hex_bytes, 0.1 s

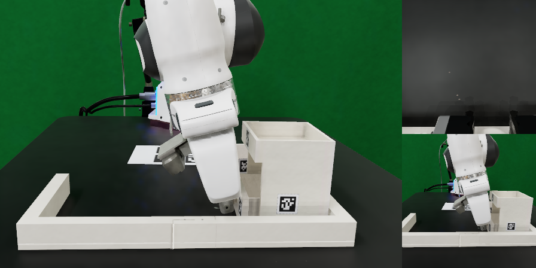R 37 216 539, 25 97 1, -4 0 100, 19. Camera 242, 1 23 97, 100 -3 0

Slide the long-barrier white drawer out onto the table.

85E7FE7EA800800800C88
